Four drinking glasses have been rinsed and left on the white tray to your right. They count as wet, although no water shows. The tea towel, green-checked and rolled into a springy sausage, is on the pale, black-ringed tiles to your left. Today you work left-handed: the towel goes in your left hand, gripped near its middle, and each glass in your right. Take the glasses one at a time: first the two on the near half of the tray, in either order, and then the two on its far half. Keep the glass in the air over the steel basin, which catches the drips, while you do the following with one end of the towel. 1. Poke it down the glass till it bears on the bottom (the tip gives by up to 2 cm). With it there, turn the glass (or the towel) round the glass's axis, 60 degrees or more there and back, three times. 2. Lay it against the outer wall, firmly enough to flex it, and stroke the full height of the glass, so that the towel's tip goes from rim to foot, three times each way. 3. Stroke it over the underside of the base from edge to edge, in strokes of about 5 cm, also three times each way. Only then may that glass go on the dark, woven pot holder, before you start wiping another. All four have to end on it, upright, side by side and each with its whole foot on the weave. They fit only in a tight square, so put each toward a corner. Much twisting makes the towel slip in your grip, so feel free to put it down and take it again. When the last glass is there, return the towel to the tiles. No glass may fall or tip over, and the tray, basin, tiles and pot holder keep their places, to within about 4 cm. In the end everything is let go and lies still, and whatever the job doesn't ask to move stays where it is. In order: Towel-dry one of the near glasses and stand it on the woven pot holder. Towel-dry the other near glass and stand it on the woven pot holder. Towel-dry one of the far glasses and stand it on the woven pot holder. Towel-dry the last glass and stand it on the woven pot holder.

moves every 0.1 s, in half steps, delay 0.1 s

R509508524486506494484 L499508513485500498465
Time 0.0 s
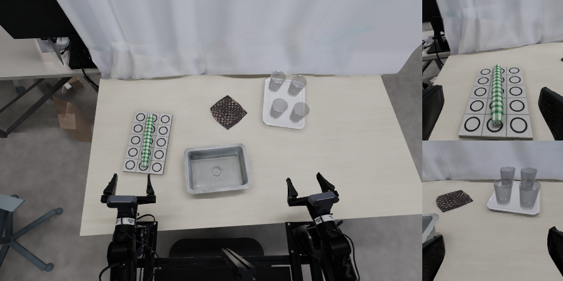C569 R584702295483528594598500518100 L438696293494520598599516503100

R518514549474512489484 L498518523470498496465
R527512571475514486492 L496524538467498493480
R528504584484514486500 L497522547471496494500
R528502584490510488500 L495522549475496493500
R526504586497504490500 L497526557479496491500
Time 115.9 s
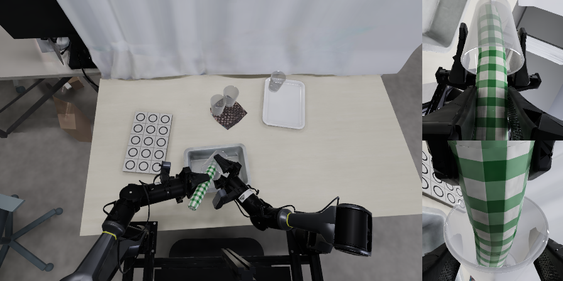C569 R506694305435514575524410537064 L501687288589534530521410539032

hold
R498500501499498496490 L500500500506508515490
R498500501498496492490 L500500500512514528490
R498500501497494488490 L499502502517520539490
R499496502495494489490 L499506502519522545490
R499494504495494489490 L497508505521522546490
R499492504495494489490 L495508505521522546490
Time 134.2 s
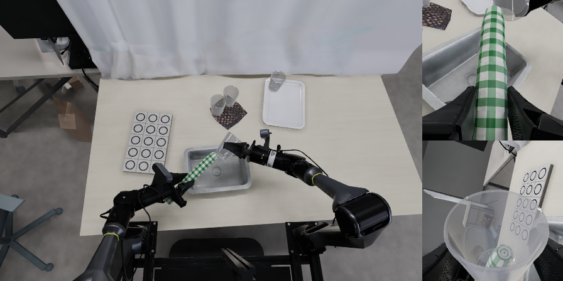C569 R518692319407516534526592529064 L486704293576547544562467429031

L535474469
L545468454
L544466448501494498490
L524474468501492498490
L509480493504490499490
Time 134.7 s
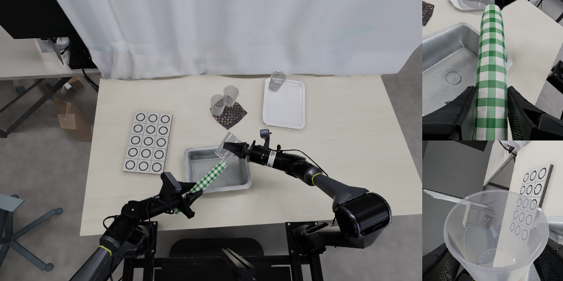C569 R518692319407516534526592529064 L494701284578548541559465427031

L500482508506492500490
L485494533506496500490
L470500556508498500490
L458510566508500498490
L455516561506504498490
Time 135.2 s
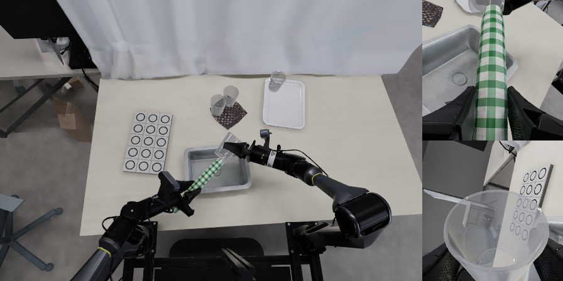C569 R518692319407516534526592529064 L491702288576548545563466430031

L466510543506504498490
L482504524
L495498512
L516486489
L535474469
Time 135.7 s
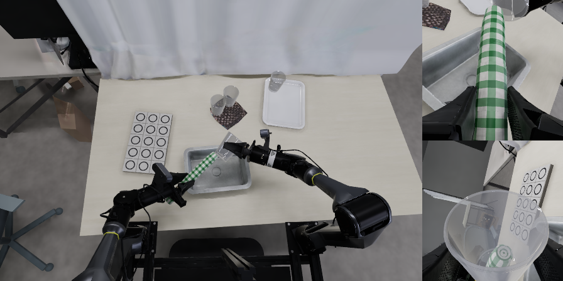C569 R518692319407516534526592529064 L487704293577547543561467428031

L545468452
L543464446499492498490
L526474468501490498490
L509480493504490499490
L499482511506492500490
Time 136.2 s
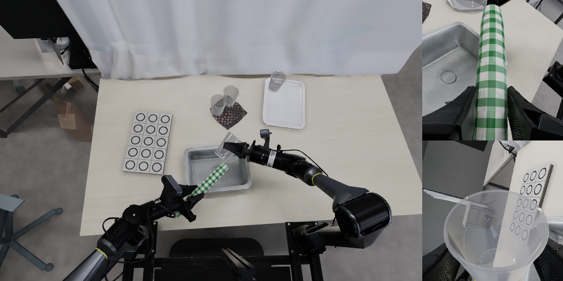C569 R518692319407516534526592529064 L495700282578547542560465428031

L483494534506496500490
L470500554508498500490
L458510564508502500490
L455516563506504498490
L468512542506504498490
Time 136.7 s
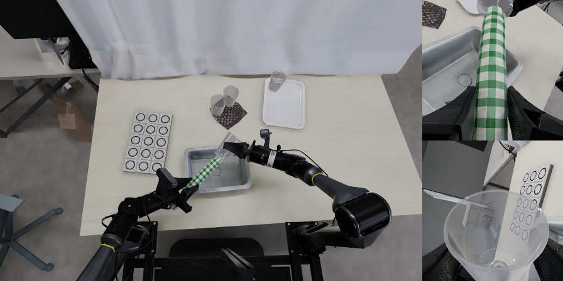C569 R518692319407516534526592529064 L489702290576548545563466430031

L484502523506502498490
L495496512
R519494522512506492490 L498496509
R537488543525514487490 L498496509
R550496565533518476490 L498496507
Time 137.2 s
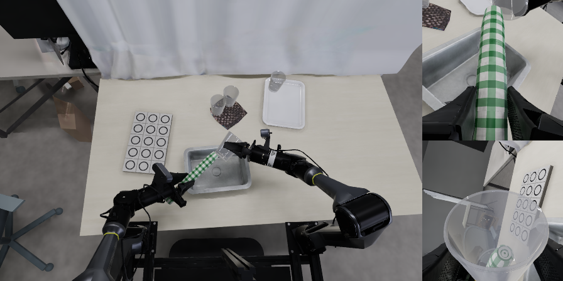C569 R519691321408516535527591530064 L486704294577547544561467428031

R555510576535520469490 L500496506
R539514556524514476490 L500496506
R536526554522512475490 L499496504
R536540561523512471490 L499496504
R531538551518510474490 L501496502
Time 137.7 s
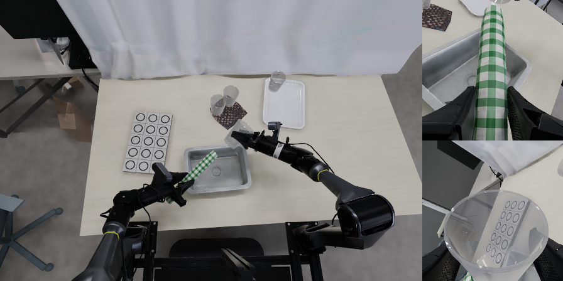C569 R527691332414520548543579544064 L486704294576547544562467429031

R534542555519512472490
R536546562520512469490
R532538553518512474490
R535542559518512474490
R539544566519514472490
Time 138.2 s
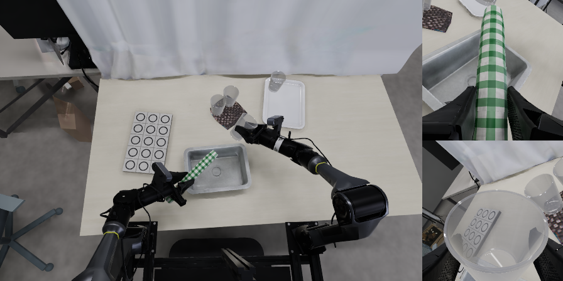C569 R532698342421528555558564550064 L486703294576546545562467428031

R535538557518512474490
R538542560519514472490
R539546566520514469490
R534538555516510475490
R535542559517512472490
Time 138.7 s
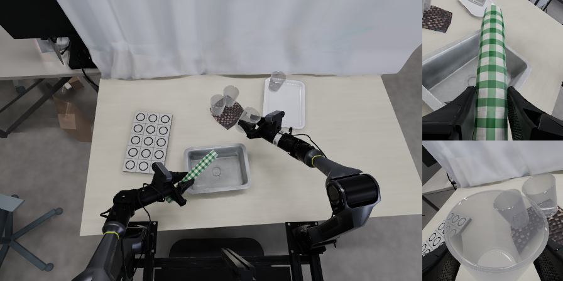C569 R538706353431532564571546554064 L486703294576546545562467428031

R536548562518512470490
R532540553515510473490
R526546555515510473490
R522548554515510473490
R517548553515508473490
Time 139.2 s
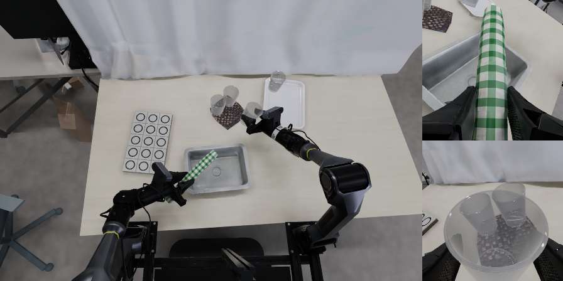C569 R543713363440535572580527554064 L486703295576546545562467428031

R506546542511506474490
R496540530510504478490
R492534523507502481490
R493528519506502486490
R494522516505500488490
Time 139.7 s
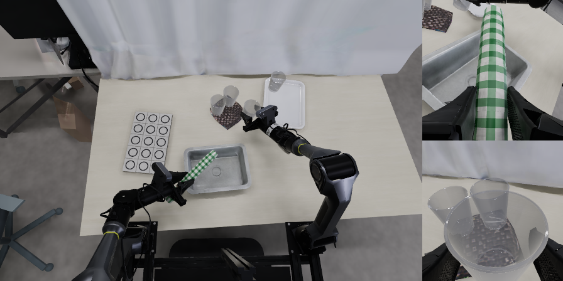C569 R543721370447537576584511553064 L486703295576546545562467428031

R496520514503500489490
R498520513504500491490
R498520513504502491490
R498520513504502491490
R496514509502500493490
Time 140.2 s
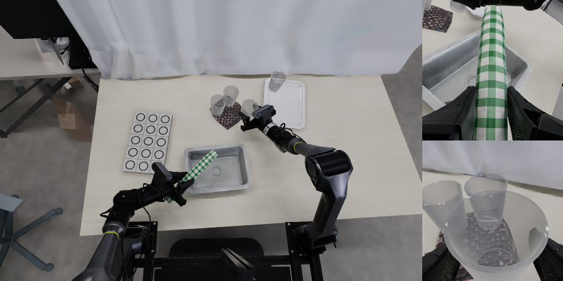C569 R542724373450538578585505552064 L486703295576546545562467429031

R497510505
R499506502
R501506502
R501506502
R501506502
R500506500
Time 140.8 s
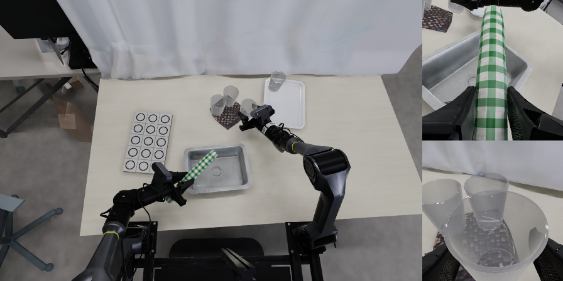C569 R542725374450538578585503553064 L486703295576546545562467429031

R500506500
hold
hold
hold
hold
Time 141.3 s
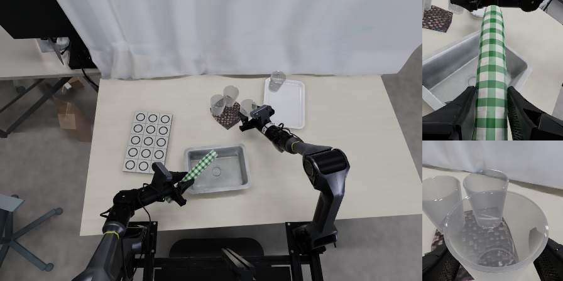C569 R542726374451539578585502553064 L486703295576546545562467429031

hold
R490510515
R482518526
R482524530
R482522526501500502490
R486518523
R489514520
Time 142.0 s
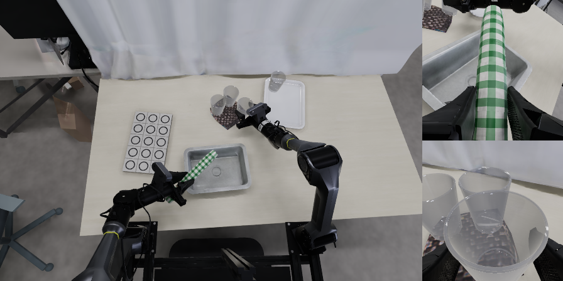C569 R539730379450539578585502553064 L486703295576546545562467429031

R493506512
R496506509
R496508509
R495510512
R493510510
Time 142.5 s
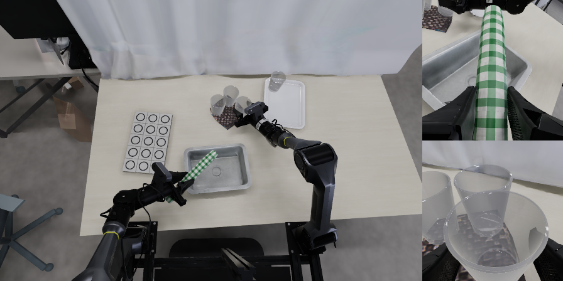C569 R537732381450538578585502553064 L486703295576546545562467429031

R494508510
R497504505
hold
hold
hold
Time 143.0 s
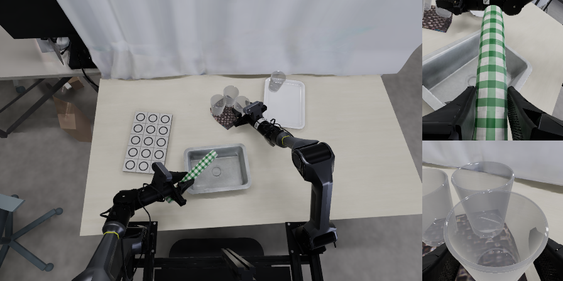C569 R536733382450538578585502553064 L486703295576546545562467429031

R501500502501502502515
R501500502501502502515
R500500500500502500513
R501504498
R501506496
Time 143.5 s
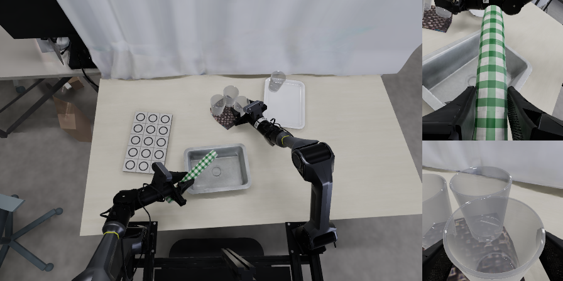C569 R536732383451537579585503552078 L486703295576546545562467429031

R501506496
R501506496
R509496487
R516484477
R527462457
R536440442
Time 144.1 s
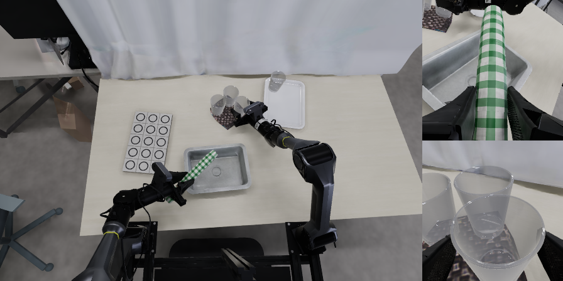C569 R537731381451538578585503552078 L486703295576546545562467429031

R555430439498504501506
R569428441498510501506
R579450471498514501500
R585472501498518499500
R579490515495518497500
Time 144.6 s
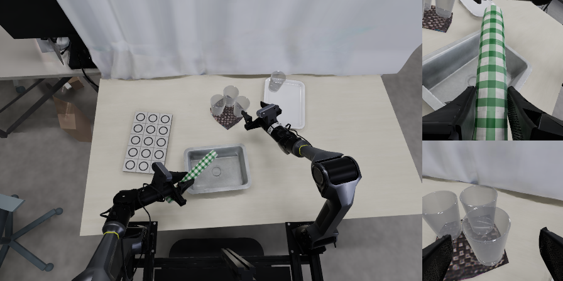C569 R548717372455536582588502548084 L486703295576546545562467429031

R577502528495518497500
R575506537495518497500
R568506543498516499500
R568512549498516499500
R569516553495516497500
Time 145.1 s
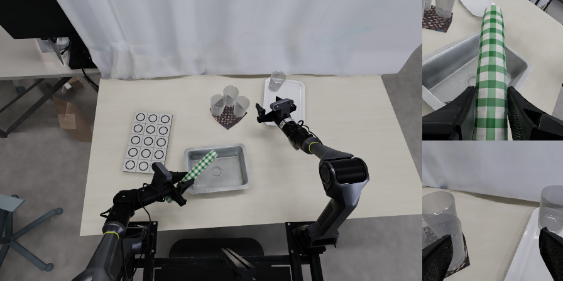C569 R563715378466538586593501536084 L486703295576546545562467429031

R564518550495516497500
R565520552495516497500
R563524553496516499500
R560524550496514499500
R545520535496510499500
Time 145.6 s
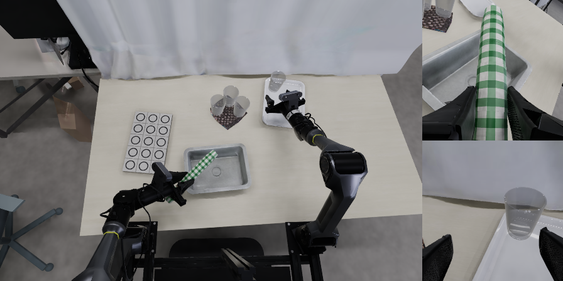C569 R575718389476539589596499526084 L486703295576546545562467429031

R533524528496508501500
R522528527496506501500
R518530526496506501500
R517528522496506501500
R518524518496506501500
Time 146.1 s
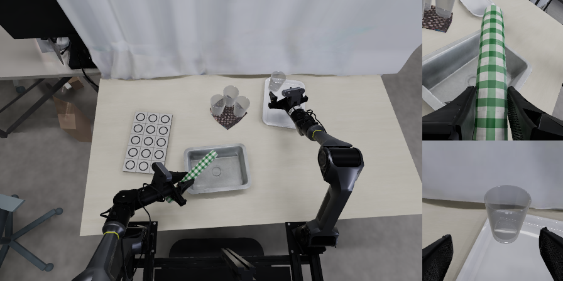C569 R580722395480540589598500522084 L486703295576546545562467429031

R517520516496506501500
R517518516496506501500
R517518516
R516518514
R515516510
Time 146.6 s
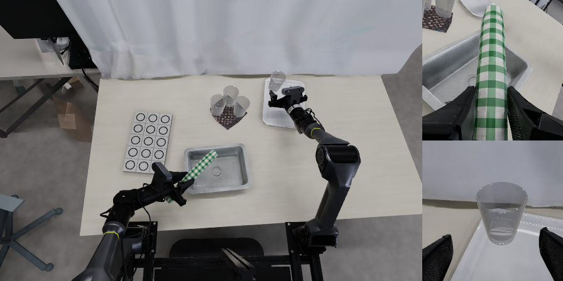C569 R581724398482541589598500520084 L486703295576546545562467429031

R512512507
R509508504
R507508502
R509508502
R509508502
R507506502
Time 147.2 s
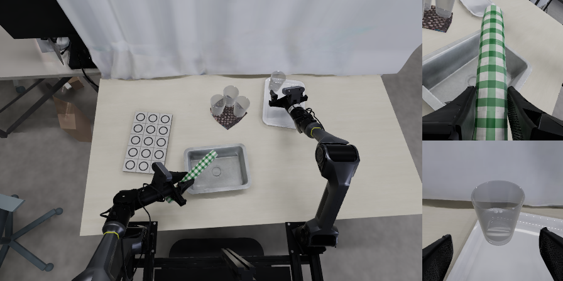C569 R582725399482541589598500519084 L486703295576546545562467429031

R504504501
hold
hold
hold
R495512526
R489522555
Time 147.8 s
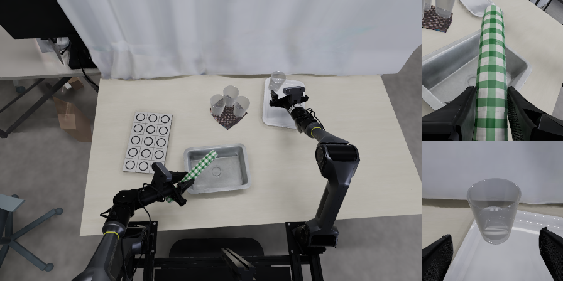C569 R583726399483541589598501518084 L486703295576546545562467429031

R487528564
R482534568
R478534571
R478524548
R482516530
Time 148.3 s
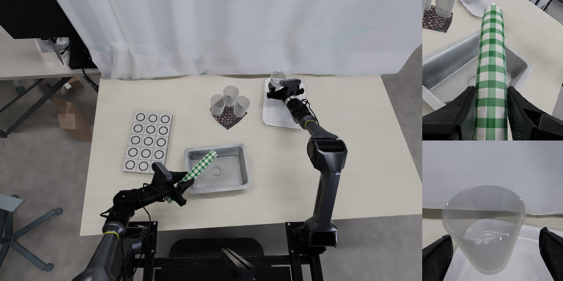C569 R583733413484541590599501517084 L486703295576546545562467429031

R485510521
R488504516502500499460
R490502507500500500460
R490500501499498498460
R494500500500498500460
